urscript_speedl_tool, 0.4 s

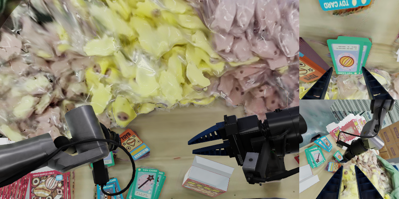R 103 613 164, -90 43 -8, -41 -76 50, 25. L -152 871 238, -4 98 17, -98 0 -19, 65. Camera 906, 0 91 41, 100 0 0

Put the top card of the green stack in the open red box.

speedl(in_tool([0.000, 0.000, 0.000, 0.00, 0.00, 0.00]), a=5) # right
rq_move(193) # right
speedl(in_tool([0.000, 0.000, 0.000, 0.00, 0.00, -0.03]), a=5) # left
rq_move(138) # left
